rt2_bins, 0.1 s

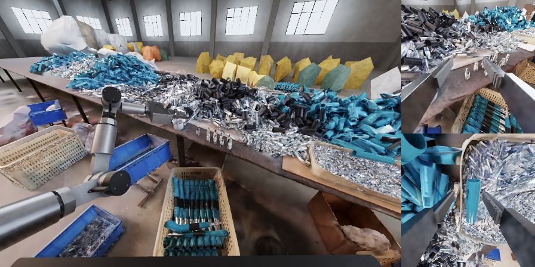R 518 -752 110, 23 9 -97, -90 40 -17, 45. L 750 72 145, 44 -83 -34, -89 -46 0, 49. Base. Camera 137 0 449, 83 -1 -56, -1 -100 1

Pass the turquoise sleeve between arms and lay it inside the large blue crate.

0 128 130 125 128 128 128 128 128 128 128 128 128 128 115 128 128 128
